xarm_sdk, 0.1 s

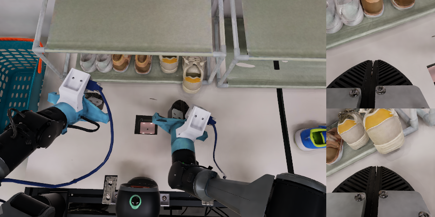R 293 -68 195, 87 2 -50, -21 -89 -41, 0. L 299 175 226, 55 -20 -81, -35 -94 0, 0. Camera 88 -18 846, 29 0 -96, 3 -100 0
right.set_servo_cartesian([292.9, -68.1, 195.4, -140.6, -50.0, -45.7])
right.set_gripper_position(0)
left.set_servo_cartesian([299.0, 175.0, 225.8, 179.9, -35.9, -20.2])
left.set_gripper_position(0)

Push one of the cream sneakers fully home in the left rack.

right.set_servo_cartesian([294.9, -77.4, 197.9, -141.5, -53.5, -48.5])
left.set_servo_cartesian([299.1, 175.0, 225.8, 179.9, -36.0, -20.2])
